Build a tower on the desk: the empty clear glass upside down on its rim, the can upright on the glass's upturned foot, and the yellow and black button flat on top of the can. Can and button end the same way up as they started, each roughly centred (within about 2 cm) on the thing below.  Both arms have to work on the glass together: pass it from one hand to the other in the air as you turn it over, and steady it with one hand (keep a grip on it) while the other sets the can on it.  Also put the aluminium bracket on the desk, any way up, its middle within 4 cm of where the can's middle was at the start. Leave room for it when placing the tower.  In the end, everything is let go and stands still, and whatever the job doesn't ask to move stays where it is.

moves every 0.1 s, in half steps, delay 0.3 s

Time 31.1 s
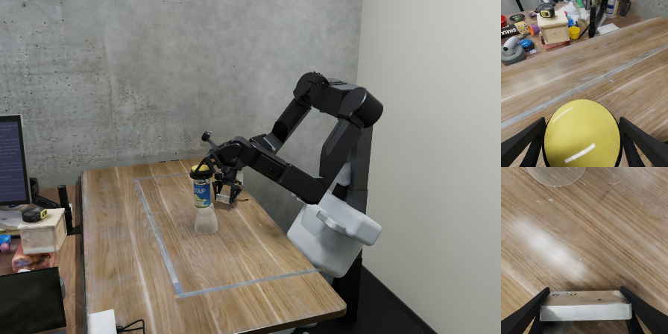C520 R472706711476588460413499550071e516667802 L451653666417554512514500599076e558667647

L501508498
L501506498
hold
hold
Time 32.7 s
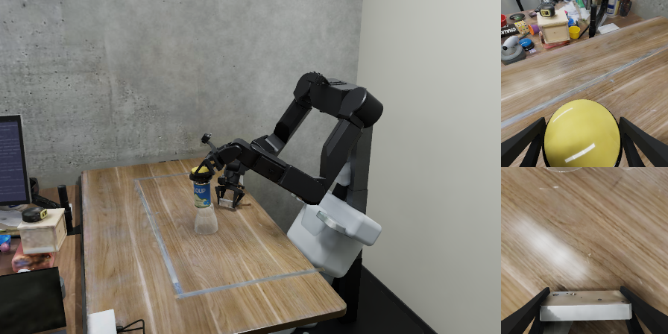C520 R475711711476587458413500549071e519669803 L451654666417554512514500599076e559668648

R499500515503502499525 L504518500
R503486520504502500525 L504516500
R511452528502500501522 L504512500497500497524
R514426537499500502505 L506508500499500497524
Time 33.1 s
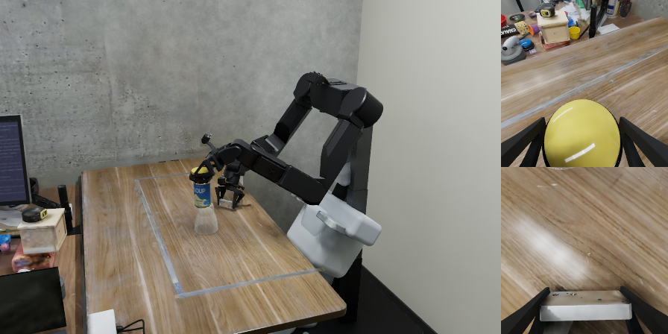C520 R475712711476588458413500549072e519669803 L451655666416553512514500599076e559668648

R509430540 L527494497499500497522
R507444528 L545480493
R505474515 L563460491
R500490511 L573448480
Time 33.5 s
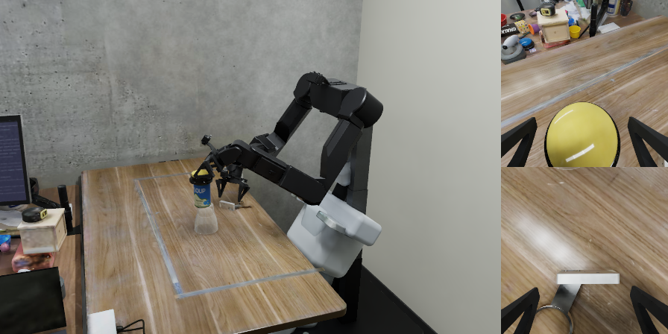C520 R478703716477588460413500549094e519668807 L452656666417555512514500599097e560668648

R496502511 L558458481
R496504511e490486511 L536472490
R496504511e490486511 L519492494
R494502511 L513500494
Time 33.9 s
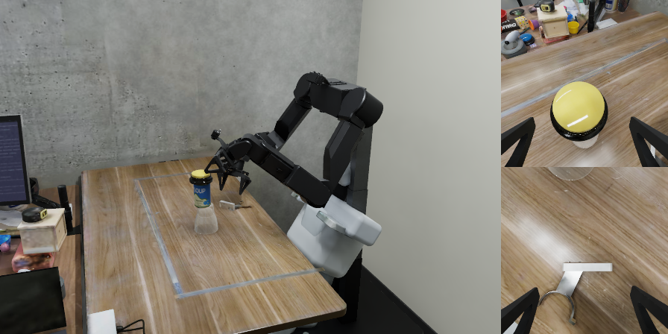C520 R479698717476588458413499549094e519666810 L462650665418556512515500599099e563670646

R493494502 L510504491
R494494500 L507504492
R494494498 L507504492
R494494500 L507504492
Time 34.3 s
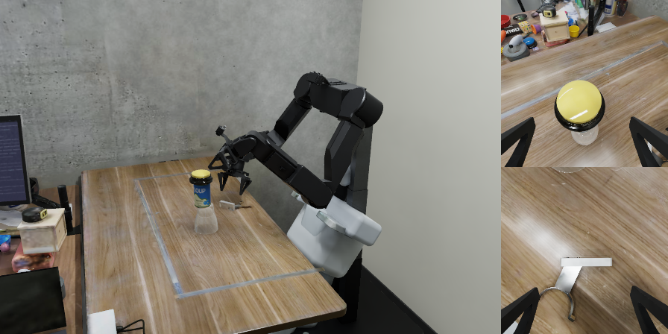C520 R480699719477588459413500550094e519665811 L465647665417554512515501599099e565671646

R496498500 L507502494
hold
hold
hold
hold
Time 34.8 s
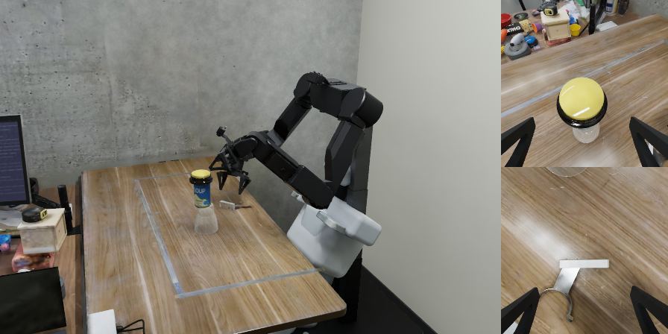C520 R479698718476588459413500550094e518665811 L466647664417555512514501599099e566671645

hold
hold
hold
hold
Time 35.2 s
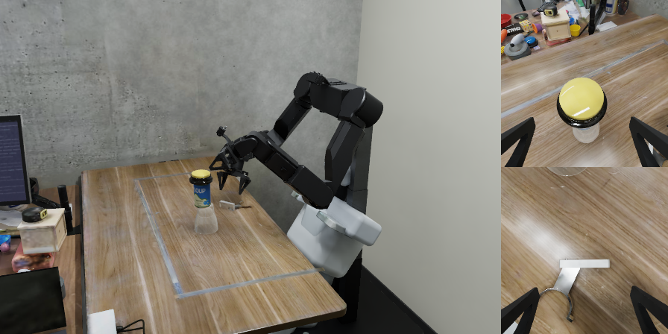C520 R479698718476588459413500550094e518665811 L466647664417555512514501599099e566671645

hold
hold
hold
hold
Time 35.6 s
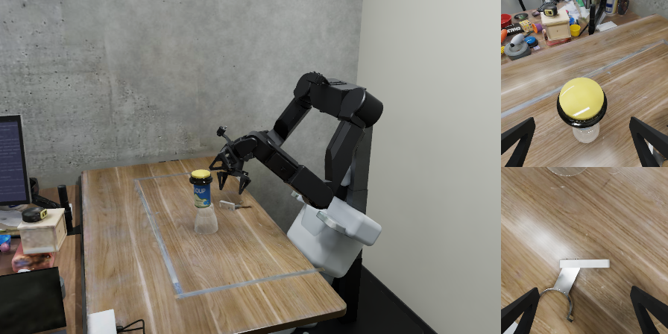C520 R479698718476588459413500550094e518665811 L466647664417555512514501599099e566671645

hold
hold
